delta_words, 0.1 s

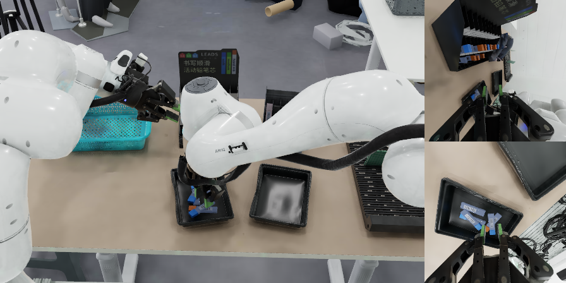R -20 919 794, 1 100 0, 61 -1 -79, 29. L -89 799 980, 85 53 2, 53 -85 -8, 27. Camera 968, 0 68 74, 100 0 0

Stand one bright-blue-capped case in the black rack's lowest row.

R right 1 down 15 tipaway 0 open 1 L right 0 tipaway 0 close 1
